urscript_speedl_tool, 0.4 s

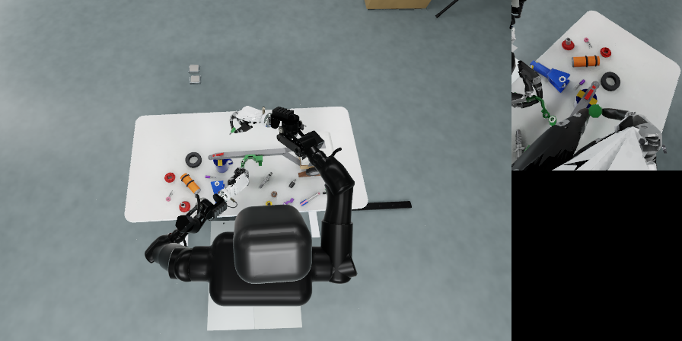R -77 873 497, -64 73 -24, -55 -22 80, 13, tips -17 124 197, -18 158 214, -29 117 165, -49 121 160, -70 124 156. L -63 1065 377, -8 70 71, 99 -1 13, 6, tips 20 115 205, 22 154 208, 30 114 157, 51 119 153, 72 125 149. Camera 1207, 1 94 35, 100 -1 0

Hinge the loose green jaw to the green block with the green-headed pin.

speedl(in_tool([0.000, 0.000, 0.000, 0.00, 0.00, 0.00]), a=5) # right
rq_move(255) # right
set_thumb([0.000, 0.000, 0.000]) # right
set_index([0.000, 0.000, 0.000]) # right
set_middle([0.000, 0.000, 0.000]) # right
set_ring([0.000, 0.000, 0.000]) # right
set_little([0.000, 0.000, 0.000]) # right
speedl(in_tool([0.007, -0.001, 0.008, 0.00, 0.00, 0.00]), a=5) # left
rq_move(255) # left
set_thumb([0.000, 0.000, 0.000]) # left
set_index([0.000, 0.000, 0.000]) # left
set_middle([0.000, 0.000, 0.000]) # left
set_ring([0.000, 0.000, 0.000]) # left
set_little([0.000, 0.000, 0.000]) # left
